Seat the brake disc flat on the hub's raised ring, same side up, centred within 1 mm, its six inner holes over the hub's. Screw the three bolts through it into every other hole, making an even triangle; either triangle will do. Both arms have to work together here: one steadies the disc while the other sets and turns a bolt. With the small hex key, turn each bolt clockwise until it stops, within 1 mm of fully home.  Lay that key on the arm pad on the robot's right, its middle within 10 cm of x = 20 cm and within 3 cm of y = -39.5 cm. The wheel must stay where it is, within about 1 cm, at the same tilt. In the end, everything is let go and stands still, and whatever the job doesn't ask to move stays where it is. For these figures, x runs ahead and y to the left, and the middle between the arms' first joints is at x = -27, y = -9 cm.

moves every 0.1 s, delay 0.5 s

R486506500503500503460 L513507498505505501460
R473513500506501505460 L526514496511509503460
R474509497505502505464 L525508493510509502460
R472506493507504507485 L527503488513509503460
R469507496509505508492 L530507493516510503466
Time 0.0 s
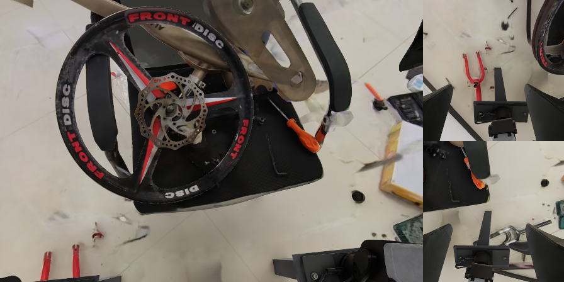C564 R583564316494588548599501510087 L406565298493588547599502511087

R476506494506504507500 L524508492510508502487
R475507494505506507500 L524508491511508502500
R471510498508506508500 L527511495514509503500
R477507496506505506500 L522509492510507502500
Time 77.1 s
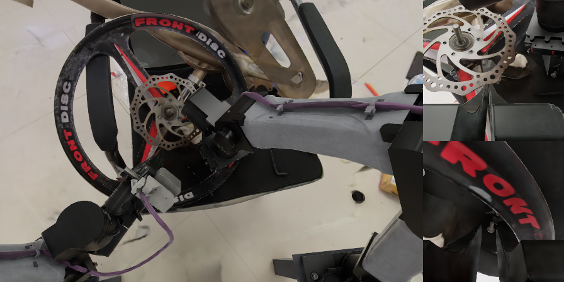C564 R505644306499598522549520415017 L481613303549504587574551456001

hold
hold
hold
R502500502
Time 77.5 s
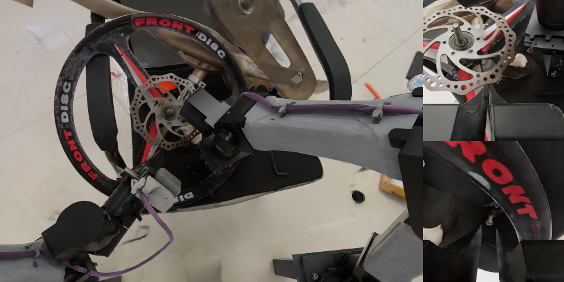C564 R505642305498597523550521416017 L481613302549504587574551456001

R503500503
R503500503
R502500502
R502500502
R502500501
R501500501
R502501501500501499500
R503502502
R503501502
R502502502
R502502502
R502502502
R502502502
R502502502
R502502502
R502502502
R502501502
R502501501
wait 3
R500502500
R500503500499500500500
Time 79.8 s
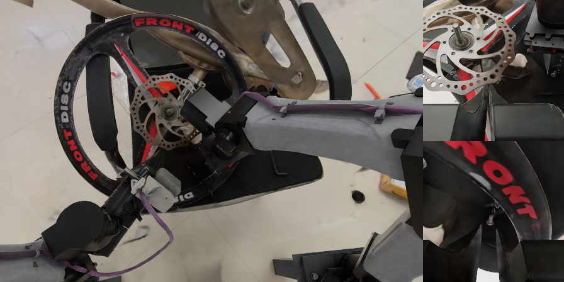C564 R505642305498597523550521416017 L481613302549504587574551456001

R500503500
R500503500
R500503499
R499503499
R500503499
R500503499
R500503499
R500502498
R500502498
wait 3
R498501498
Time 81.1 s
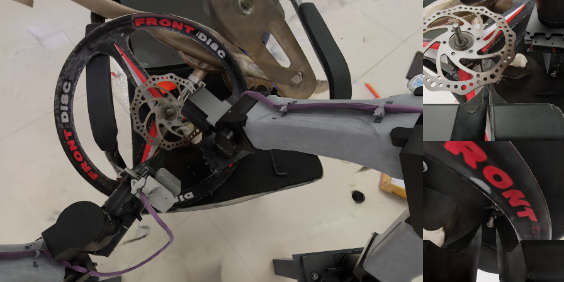C564 R505642305499597523549520415017 L481613302549504587574551456001

R497502496499499499500 L500500501
R497502497
R496500498
R494497499
R494497499
R494497500
R495497501
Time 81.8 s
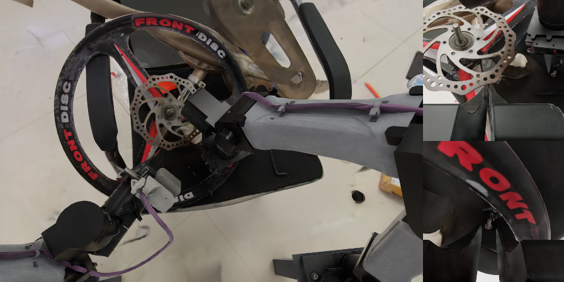C564 R506643305500598521550519415017 L481613302549504587574551456001

R496497501
R496497501
R495497502
R496497502
R497497501
R498498500
R499499500
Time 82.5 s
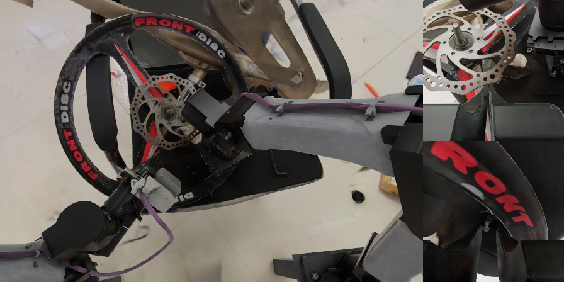C564 R506644305500598521550518415017 L481613302549504587574551456001

R499499501
hold
hold
hold
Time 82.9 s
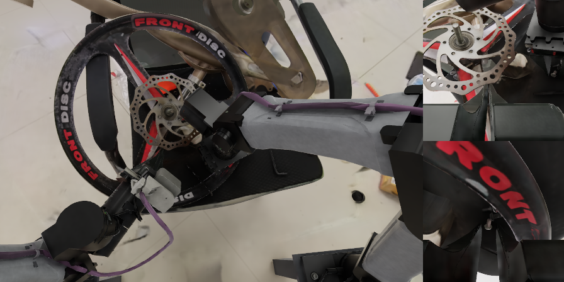C564 R505643305499598521550519416017 L481613302549504587574551456001

hold
R500499501500500501484
R500499501500500501484
R501499500500500500492
R501499500500500500492
R500499500500500500492
hold
R500500500500500500514
R500502501500500500509
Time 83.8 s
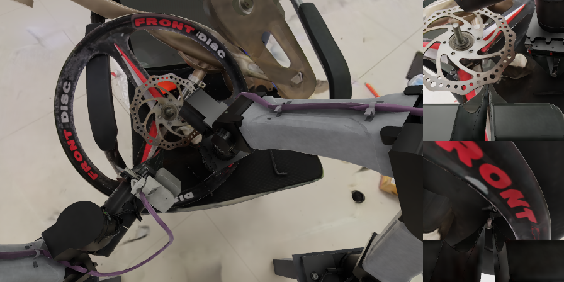C564 R505643305499598521550519416009 L481613302549504587574551456002

R500502500500500500506
hold
R501502499
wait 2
R501502499
R501502499
